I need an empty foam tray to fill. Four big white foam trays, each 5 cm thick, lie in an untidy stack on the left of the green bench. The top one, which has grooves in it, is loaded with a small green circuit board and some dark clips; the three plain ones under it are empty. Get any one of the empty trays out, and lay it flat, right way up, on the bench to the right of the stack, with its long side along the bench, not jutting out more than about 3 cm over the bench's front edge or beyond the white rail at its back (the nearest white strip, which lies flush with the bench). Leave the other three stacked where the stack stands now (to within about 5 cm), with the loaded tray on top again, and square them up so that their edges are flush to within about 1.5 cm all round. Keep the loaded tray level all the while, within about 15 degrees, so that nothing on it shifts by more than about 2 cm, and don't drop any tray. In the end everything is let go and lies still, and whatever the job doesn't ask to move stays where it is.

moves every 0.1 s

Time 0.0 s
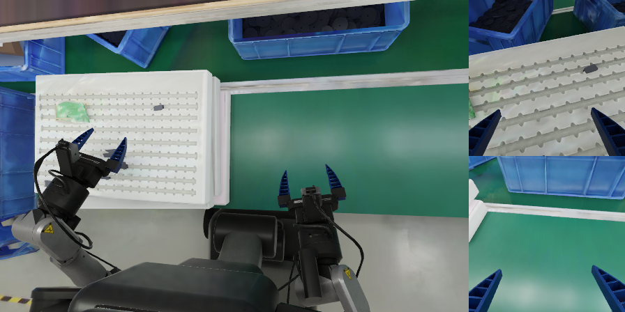C578 R506707241486556582599501517102e541642127 L374683264521558579597499475102e377673155

R497501503497500503500 L494500498499502502500
R493503506494501507500 L488500497499505503500
R490501509493501508500 L484500496498506504500e466482490
R493499507495500506500 L488500497498504503500e468481487
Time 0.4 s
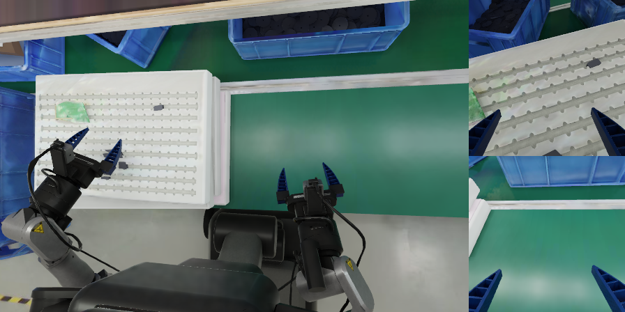C578 R504709242482561577598511514102e546644132 L370682263523560576595503469102e370669154

R493498507496500505500 L489502496498504503500
R493500506494501506500 L488502496498505503500
R491498508493502508500 L484501496498505504500e475481494
R494497507496501505500 L488500497498504503500e477481492
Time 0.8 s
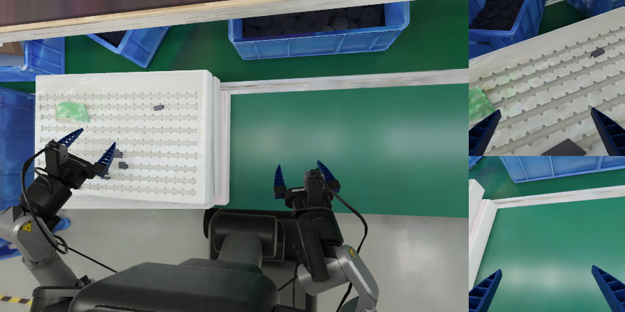C578 R501709244477566571597522511102e551646139 L365682262526563573592506462102e361663152

R494497507496501504500 L488502496498504504500
R492498505493502506500 L488501496498505504500
R491496508493502507500 L484500496498505504500
R494496507496502505500 L488500497499504503500e483483496
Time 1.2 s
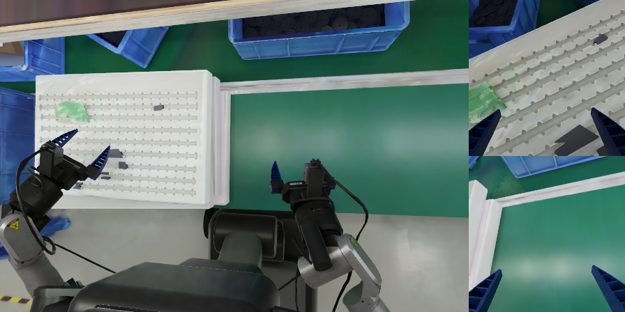C578 R498709246473570566595531506102e554648146 L360683261527566570589510456102e355658152

R495496507496502504500 L488500497499504503500e483481495
R492497505493503506500 L487502495497505503500
R491495507493503506500 L485501496497505504500
R494495506496502504500 L489500498499504503500
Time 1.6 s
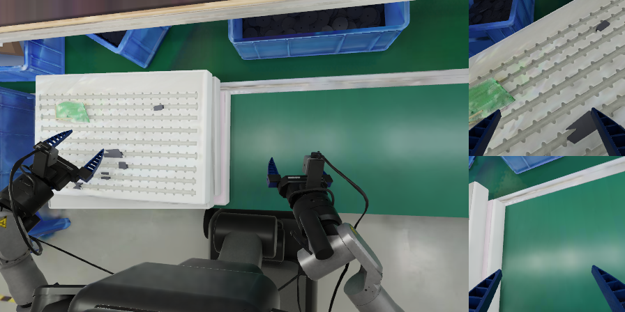C578 R495709247470574560592538499102e555651152 L355683260529569567585513449102e349652152

R494495506496503504500 L489499498499504503500
R492495505493504505500 L487499497498505503500e486483500
R490494506493504506500 L484498497498505504500e484480500
R493494506496503504500 L488501497499503503500
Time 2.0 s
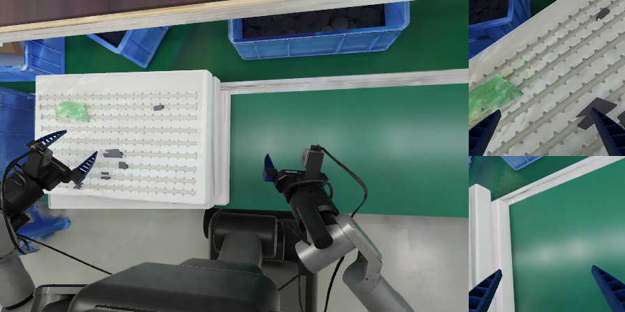C578 R492707248468577555589544490102e555654158 L351683259530571563581516443102e345647153

R493495505496503504500 L489501497499504503500
R491495504494504505500 L487500497498505503500
R491494505493505505500 L484499497498505504500e488482503
R494495505495504504500 L489499498499504503500e490483500
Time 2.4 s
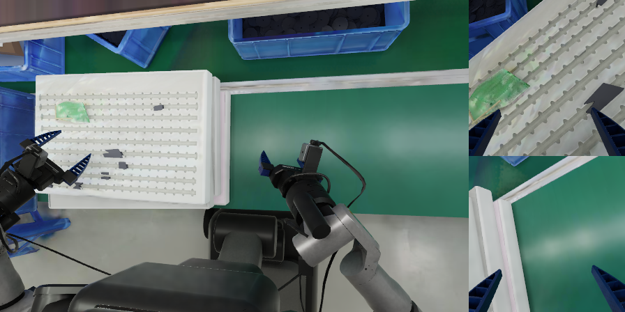C578 R489706249465579550585549481102e553658164 L346683258531574560576519438102e341643154

R493495505495504504500 L489501496498504503500
R492495503493505504500 L487501496498505503500
R489493505493505505500 L485500496498505504500
R492494505496503504500 L489499498499504503500
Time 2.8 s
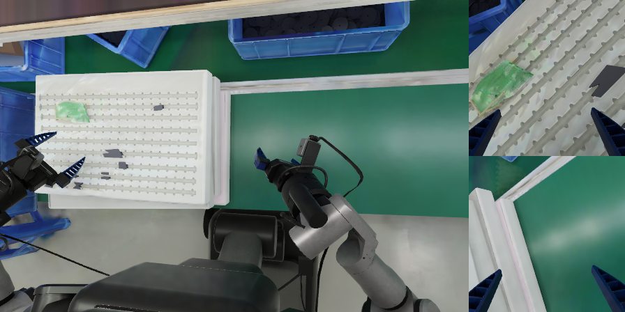C578 R485704250463582545580552471102e551661170 L341683256531577556571520432102e339639155

R493494504495504503500 L489499498499504503500e492484502
R492494502493506504500 L487500498499505503500e490481503
R489492504493506504500 L485502495497505504500
R492495503495504503500 L489501496498503503500
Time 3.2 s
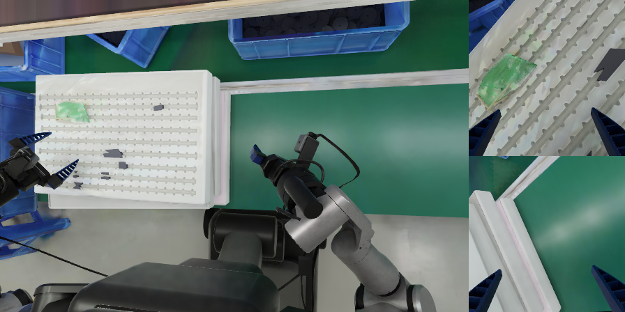C578 R482702251462584539575553461102e548663176 L336683255531579553565523427102e336633157

R491494504496504503500 L490500497499504503500
R491494502494505504500 L488500497499505503500
R488493502493506504500 L485500497498506504500e492482507
R492495503495505503500 L490501498498504503500e493481505
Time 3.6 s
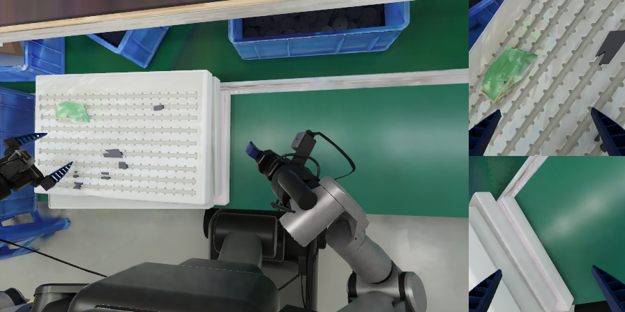C578 R479700251460585535569553451102e545665181 L331683254531581549558524423102e334630159

R490494502495504503500 L489502497498503503500
R490494501493506503500e498499519 L487502496498505503500
R488492503493506503500e499497521 L485501496498506503500
R492496501496504502500 L490500498499504503500
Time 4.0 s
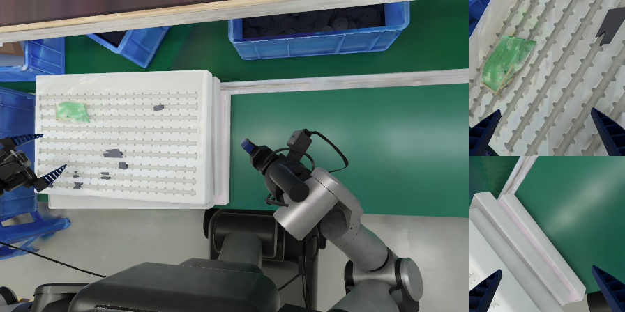C578 R475698252459586531562551441102e544665188 L326684253531584545552525418102e332626162

R491496501496504502500 L490501498499504503500e496485505
R489495500493506503500e499496517 L487501497498505504500e495482507
R486493501493506503500e501493522 L484503495497505504500
R492496502496504501500 L490502496498504502500
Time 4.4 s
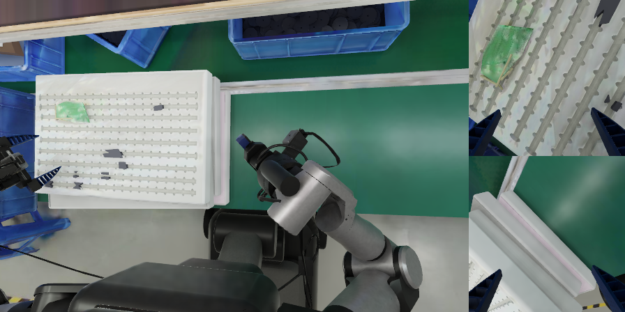C578 R471696252458587527555548432102e543664194 L321685252529586541545526414102e331621165

R491496500495504501500 L490501498499504502500
R488496499494506502500 L488501498499505504500
R485494500494507503500e501492519 L486501497499505504500e497485508
R490496500495505502500e509488518 L489501497499504503500e497484506
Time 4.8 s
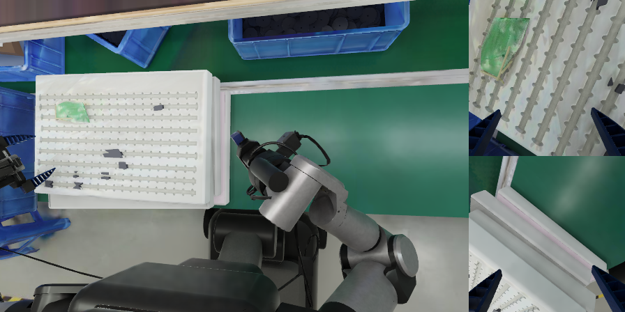C578 R466694252457587523547544423102e541663199 L317685251528588539537527411102e330618168

R493497501496504500500 L488503495498504503500
R489496500494507501500 L487503496498505504500
R485495500494507502500e496494517 L486502497498505504500
R489496500496505502500e504489516 L490501498499504503500
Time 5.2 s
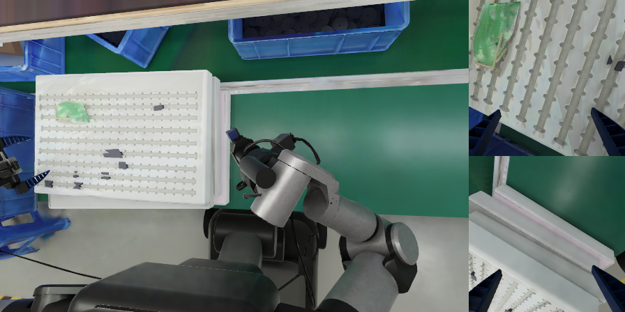C578 R462693252457588521538538416102e540661205 L312686250526590535530527408102e329615171

R491498500496505500500 L489502497499504503500
R489498500495507500500 L487502497498505504500e498489510
R485496500494507501500 L485503497498505504500e498488512
R489497500496505501500e501490515 L488502498499504503500
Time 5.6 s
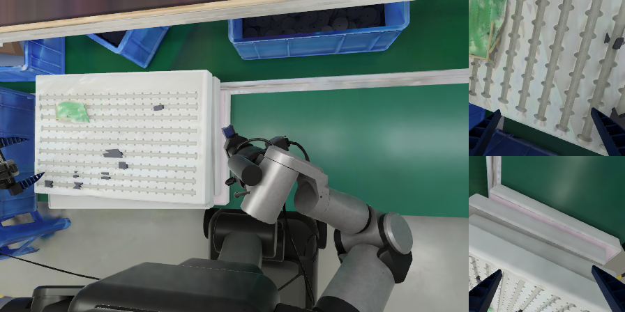C578 R457691252457589518529532410102e537660210 L307687248524592531522526406102e329613175

R488498499496505501500e503487517 L489503497499504503500
R490500500496506499500 L488502498499505504500
R487498499495507500500 L487502497499505504500
R488498500496506501500e495492513 L489502498499504503500
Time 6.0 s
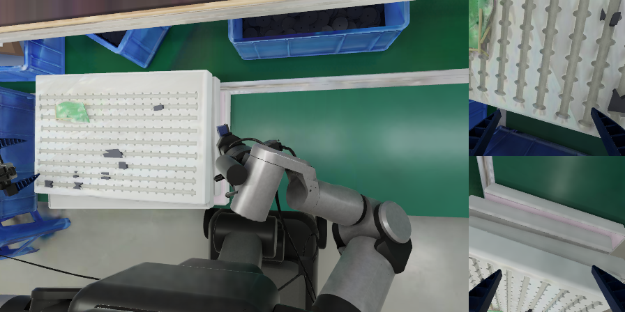C578 R452691252458589516520527406102e536657215 L302688247522593529514526405102e329613177

R489499500497505500500e499489514 L490502498499503503500e500494508
R492501500497505499500 L490502498499503503500e500493508
R491500500497504500500 L490502497499503503500
R492500500497504500500 L492502499499503503500
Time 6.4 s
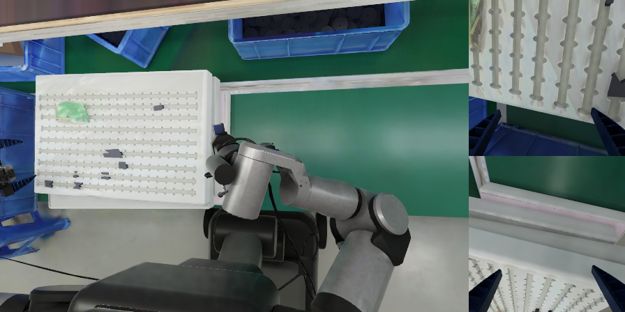C578 R449691252459590515514522403102e534655219 L299689246519594527509526404102e329612180

R493500500498504499500e498490512 L493501499499503502500
R493500500498504500500e501487513 L493501499499503502500
R496500501 L495501499
R496500500499502499500 L497502499500501501500
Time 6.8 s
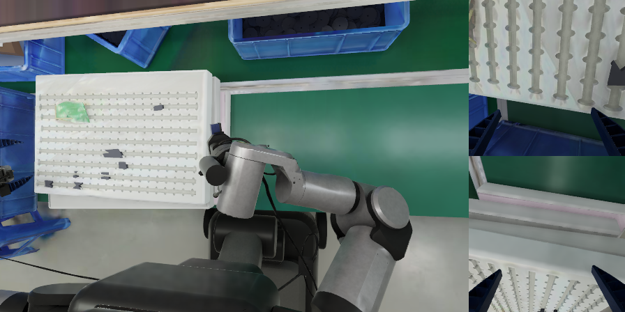C578 R447691252460590515509520402102e534652222 L296690246518595526505525403102e329612182

R496501499498503499500 L496502498500502501500
R495501500498503500500e499492508 L496502499e500496504
R495501500e501490509 L496502499500501501500e500495504
R497500501500502499500 L494501498499502502500
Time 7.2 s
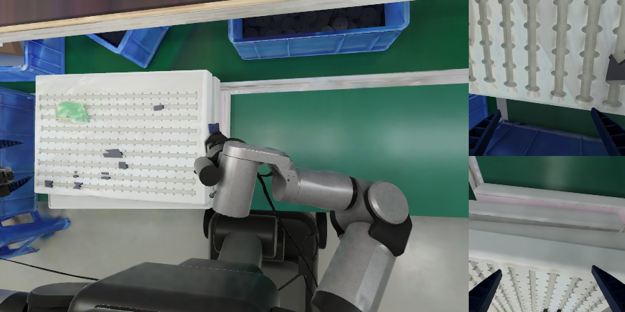C578 R445691252461591514505517402102e533650225 L295690246517595525502525403102e329612183

R496501500499503499500 L495501499
R495501500498503499500 L496501500500501501500
R495501500e497493507 L496502499500502502500
R495500500499502500500e498492508 L495502499
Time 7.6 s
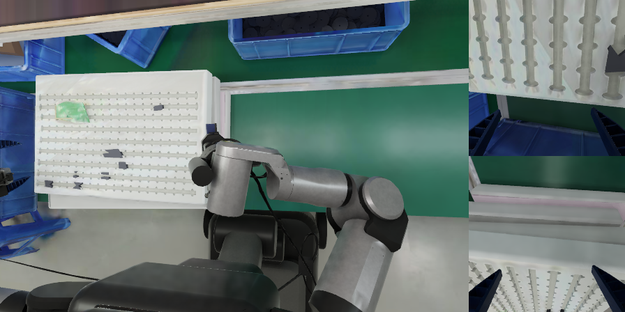C578 R443691252461591513502515401102e531649227 L293691245516596525499525403102e330612185

R497500501499503499500 L495502498499502501500
R496501500499503499500 L496502499
R496501500 L498502500500501501500e500496502
R498501500 Le500494499
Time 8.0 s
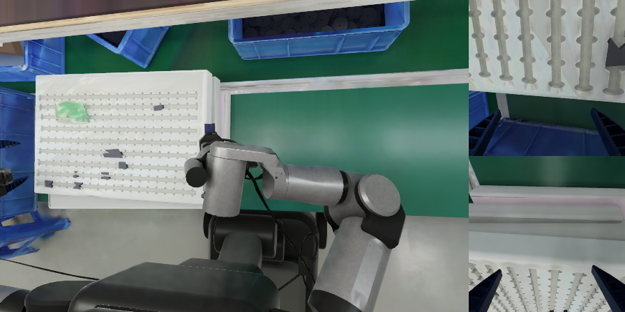C578 R441691252463592514499514401102e529648228 L292691245515596524498525403102e330613186

Re502495503 L499500498
Re502495503
hold
hold
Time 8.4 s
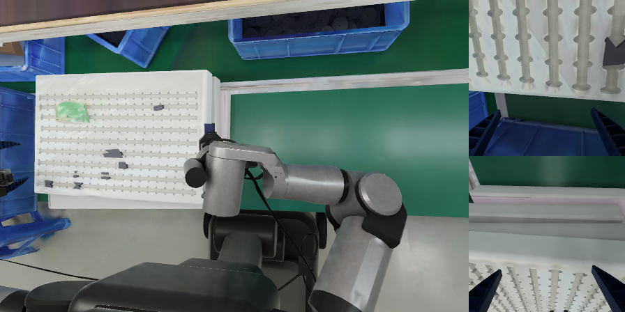C578 R441691252463592514499514401102e530647228 L292692245515596523497524403102e330612186

hold
R500506500 L500505501
R499511500 L501512501
R499515500 L502516501
R499516500 L502516501
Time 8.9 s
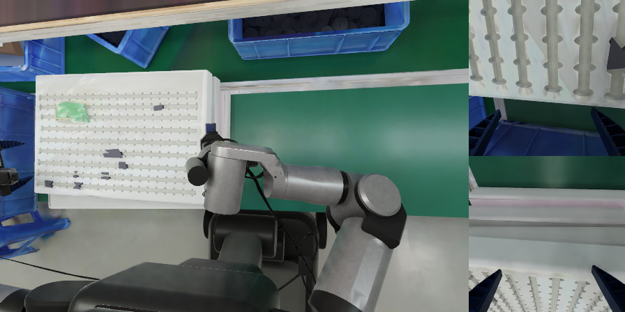C578 R441695252463592514498515401102e530649227 L292696245515596524497524403102e330614186

R499513500 L501513501
R499513500 L502513501
R498513500 L502514501
R499514499 L502514501
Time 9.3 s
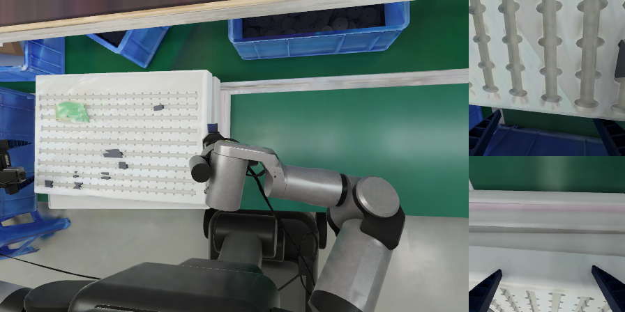C578 R440701253463592514498514401102e530650226 L293701246515596524497524403102e330617187

R499513500 L501513501
R499512500 L501511501
R499509500 L501510500
R496505499 L504506500
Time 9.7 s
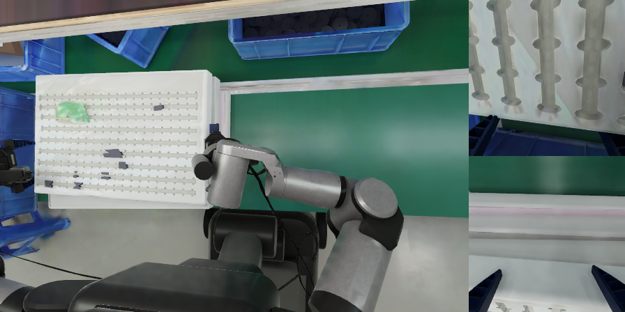C578 R440705253463592514498514401102e530652225 L294705246515596524497524403102e331620188

R493502499 L507503500
R492500499 L508500500
R493499500 L507500499
R494499500 L506501500
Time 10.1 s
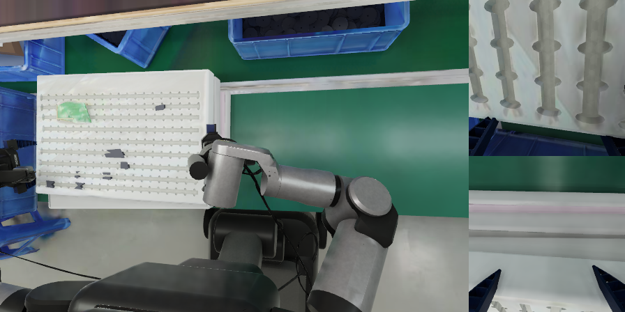C578 R438705253464592514498514401102e528652225 L295705246514596524497524403102e330618185

R493497499500499502500 L507501501500501498500
R492496498500499503500 L509502501
R490496497500499503500 L510502502500501497500
R489495496500499503500 L512503502500501496500
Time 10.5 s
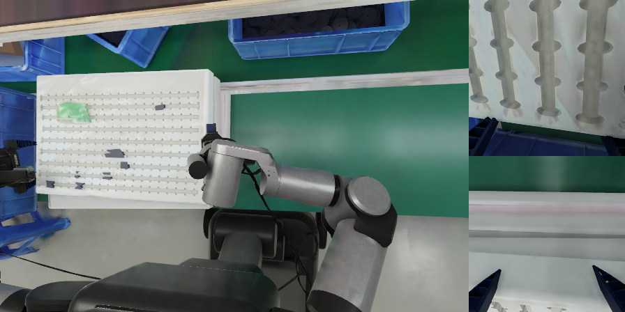C578 R438705253464592514498514401102e527652225 L295705246514596524498524403102e330618185

R487494496500498504500 L513503502500501496500
R486493495500498504500 L515504502500502496500
R485493495500498505500 L516504502500502496500
R485489495500498505500 L515500502500502496500
